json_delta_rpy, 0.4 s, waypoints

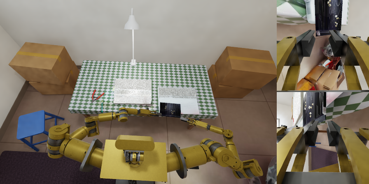R 358 -418 33, 43 77 -46, -3 -50 -87, 18. L 388 -196 41, 13 -86 -49, -4 -49 87, 28. Camera -122 -13 1330, 50 1 -86, 5 -100 1

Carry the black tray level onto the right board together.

{"right": {"position": {"x": 7.2, "y": 75.3, "z": 2.0}, "rotation": {"roll": -0.1, "pitch": 0.2, "yaw": 0.2}, "grip": 0.19}, "left": {"rotation": {"roll": 0.0, "pitch": -0.1, "yaw": 0.0}, "grip": 0.33}}
